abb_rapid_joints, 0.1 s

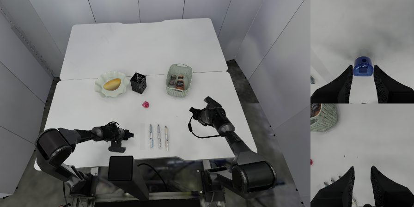R joints 8 73 -42 0 40 43, 275 -269 150, 40 5 -91, -52 -81 -28, 26. L joints -46 95 -38 29 26 118, 234 134 39, 30 -3 -95, 12 99 1, 35. Camera -124 -49 963, 52 0 -86, -2 -100 -1
T_ROB_R: MoveAbsJ [8.0,73.0,-41.9,-0.3,40.1,43.4], vmax, fine, tool0;
T_ROB_R: g_MoveTo 26.3;
T_ROB_L: MoveAbsJ [-45.8,94.8,-38.2,28.6,25.7,117.5], vmax, fine, tool0;
T_ROB_L: g_MoveTo 35.4;

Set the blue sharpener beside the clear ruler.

T_ROB_R: g_MoveTo 26.9;
T_ROB_L: MoveAbsJ [-45.9,91.9,-39.8,25.4,29.3,118.9], vmax, fine, tool0;
T_ROB_L: g_MoveTo 0.0;
